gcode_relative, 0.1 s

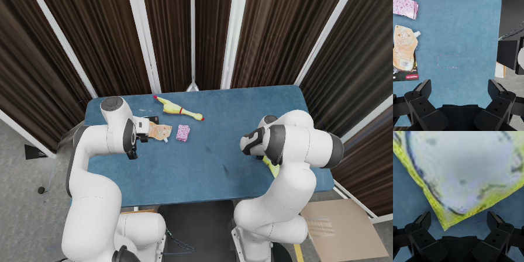R 419 -349 19, 0 -1 -100, -100 0 0, 85. L 334 254 319, 0 -1 -100, -100 -1 0, 85. Camera -112 22 1262, 48 -3 -88, -6 -100 0

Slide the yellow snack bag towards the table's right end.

G4 P0
